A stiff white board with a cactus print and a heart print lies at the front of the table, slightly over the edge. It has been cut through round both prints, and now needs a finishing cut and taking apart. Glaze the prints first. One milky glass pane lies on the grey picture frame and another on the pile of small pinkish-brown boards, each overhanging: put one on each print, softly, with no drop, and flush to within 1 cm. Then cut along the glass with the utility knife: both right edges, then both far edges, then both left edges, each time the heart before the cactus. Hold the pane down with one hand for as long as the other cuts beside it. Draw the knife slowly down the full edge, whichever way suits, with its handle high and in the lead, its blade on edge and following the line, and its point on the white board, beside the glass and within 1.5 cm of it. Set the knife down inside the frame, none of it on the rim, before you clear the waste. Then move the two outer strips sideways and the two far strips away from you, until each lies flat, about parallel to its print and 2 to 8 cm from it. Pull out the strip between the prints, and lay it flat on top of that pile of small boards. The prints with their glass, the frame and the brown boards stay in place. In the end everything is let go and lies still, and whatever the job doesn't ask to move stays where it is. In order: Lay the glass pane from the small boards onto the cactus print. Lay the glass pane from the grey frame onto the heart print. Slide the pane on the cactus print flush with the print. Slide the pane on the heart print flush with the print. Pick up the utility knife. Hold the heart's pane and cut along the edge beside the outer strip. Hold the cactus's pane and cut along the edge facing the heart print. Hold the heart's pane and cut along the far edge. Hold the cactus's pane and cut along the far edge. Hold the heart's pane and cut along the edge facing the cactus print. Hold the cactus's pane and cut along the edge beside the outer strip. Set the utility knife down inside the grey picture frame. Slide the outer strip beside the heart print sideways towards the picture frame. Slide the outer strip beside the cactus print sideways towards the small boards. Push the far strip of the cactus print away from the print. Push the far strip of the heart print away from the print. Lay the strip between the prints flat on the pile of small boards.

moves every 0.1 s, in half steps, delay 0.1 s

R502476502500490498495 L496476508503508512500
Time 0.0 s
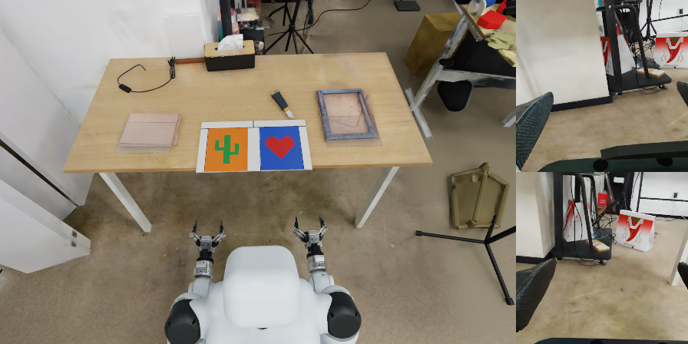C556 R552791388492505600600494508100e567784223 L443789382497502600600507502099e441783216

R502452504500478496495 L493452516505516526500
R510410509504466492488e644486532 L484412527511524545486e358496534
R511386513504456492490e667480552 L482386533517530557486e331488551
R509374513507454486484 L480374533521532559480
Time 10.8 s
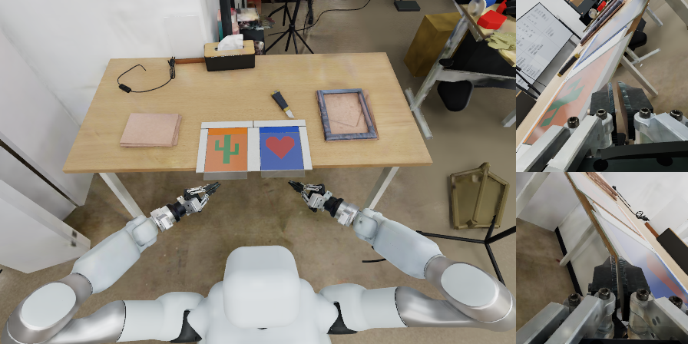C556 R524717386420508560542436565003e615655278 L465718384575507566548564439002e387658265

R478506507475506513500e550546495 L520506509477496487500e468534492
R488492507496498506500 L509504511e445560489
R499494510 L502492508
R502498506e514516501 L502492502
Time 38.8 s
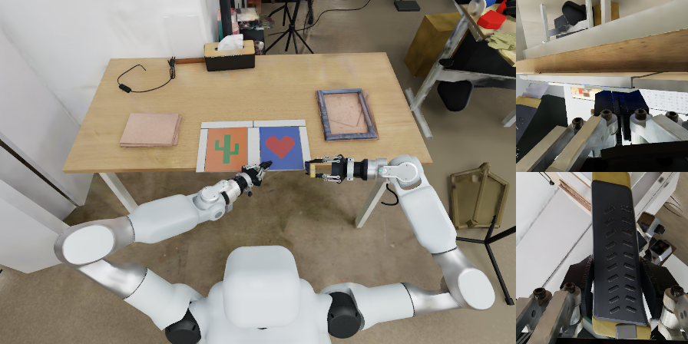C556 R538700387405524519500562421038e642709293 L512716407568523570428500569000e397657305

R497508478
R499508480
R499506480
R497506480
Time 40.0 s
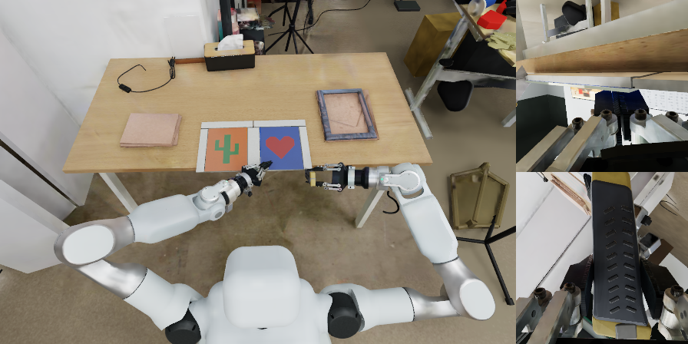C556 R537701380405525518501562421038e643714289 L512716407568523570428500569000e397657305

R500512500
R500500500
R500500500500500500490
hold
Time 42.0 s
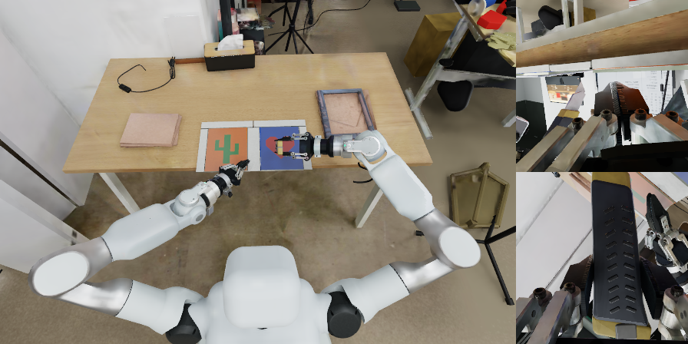C556 R507691408404524518501562421038e627688319 L486713407556525579419500558000e383665287

R417496585 L408486499502486498500
R417496587 L408486497504486498500e451568439
R417496587498500502490e411468577 L408486499504486498500e453576441
R436510570e428482560 L424494498502488498500
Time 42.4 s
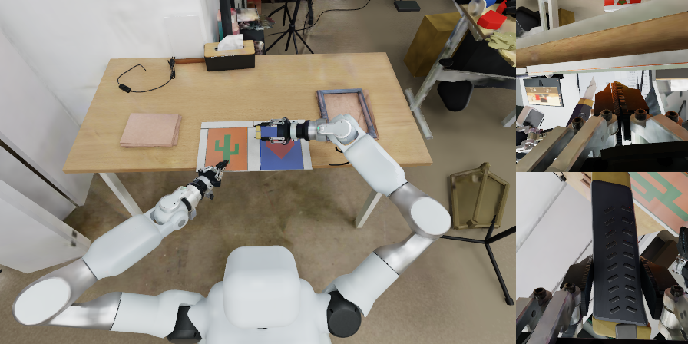C556 R489691424404523516501561421038e613681334 L466714406548525584413500549000e374676275

R457530556 L438498498502490498500
R482538531 L468506498502494498500
R493540510 L492508502
R500526502 L504504500
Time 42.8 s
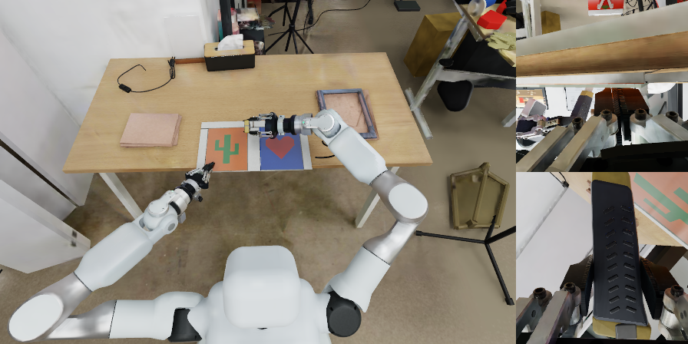C556 R483697431404523517500561421038e605681342 L457716406543525587411501545000e370684270

R500520500 L502504500
R500506498 L502504500
hold
hold
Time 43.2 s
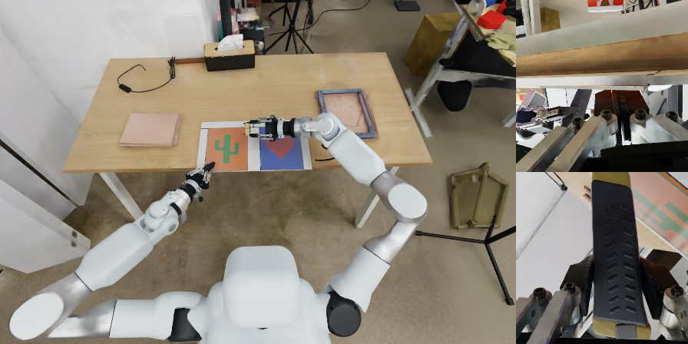C556 R483700431404523517500561421038e605682342 L458716407543524587411500545000e370684270

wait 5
R500500500
R502506500
R502508498
R502510496
R501514488
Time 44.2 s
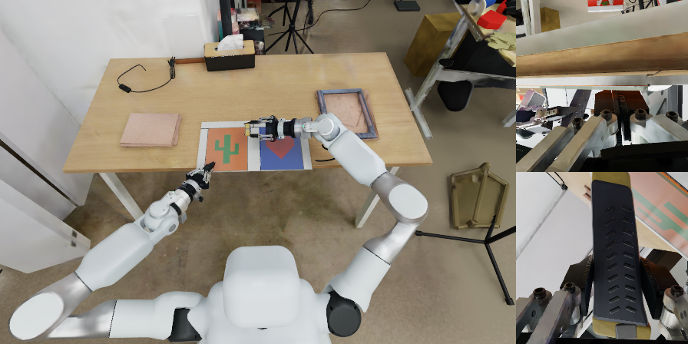C556 R484700431404522517500561421038e606682342 L458716407543524587411500545000e370684270

R501512480
R500512468
R500512464
R498512462
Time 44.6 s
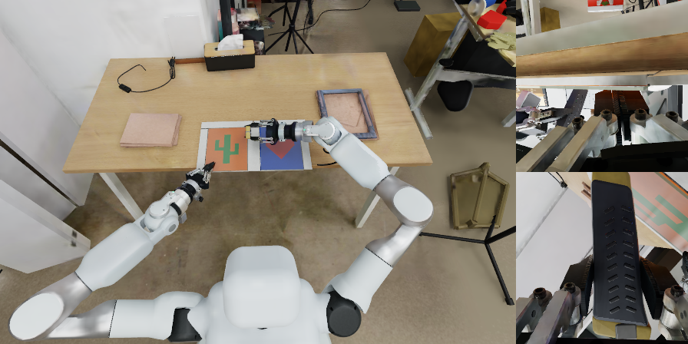C556 R484700427404522518499562421038e608682339 L458716407543524587411500545000e370684270

R498512462
R500512462
R500512462
R500516462
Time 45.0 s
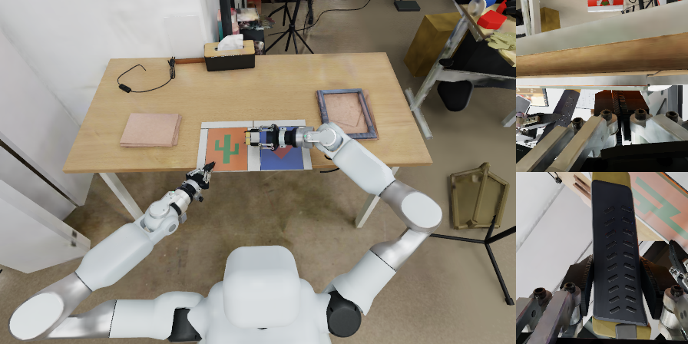C556 R484700420404522518499562421038e612681335 L458716407543524587411500545000e370684270

R498514460
R498512460
R498512460
R500512462
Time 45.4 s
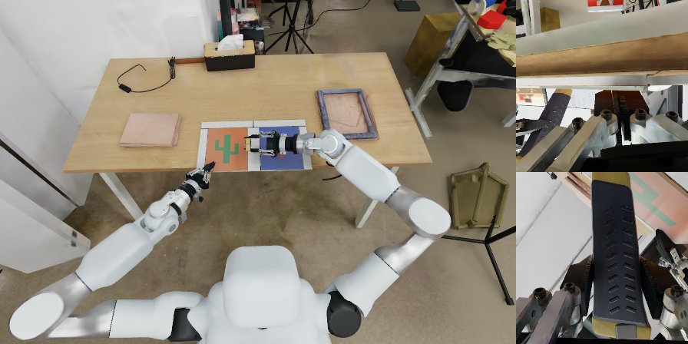C556 R485700412404522518499562421038e617682330 L458716407543524587411500545000e370684270

R500512462
R500512462
R500510462
R500510462e511492479
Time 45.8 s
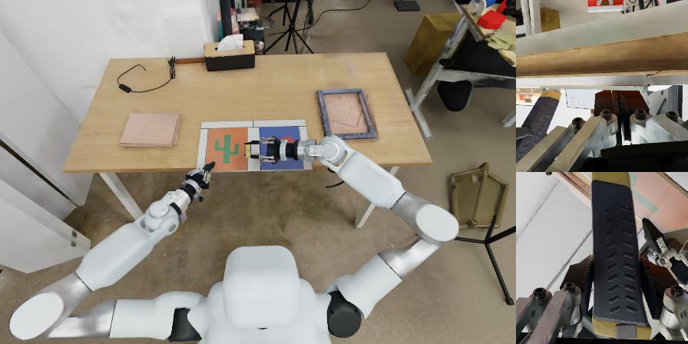C556 R485700406404522518499562421038e619682327 L458716407543524587411500545000e370684270

R498510462e511492479
R498510462
R500510462
R500508462
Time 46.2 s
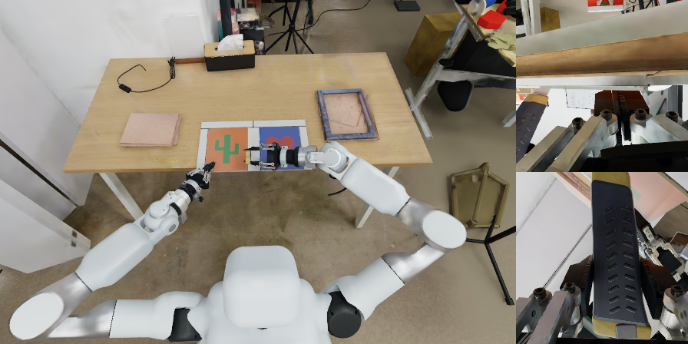C556 R485700399404522518499562421038e622681323 L458716407543524587411500545000e370684270

R500508462
R500508462
R500508462
R500512464
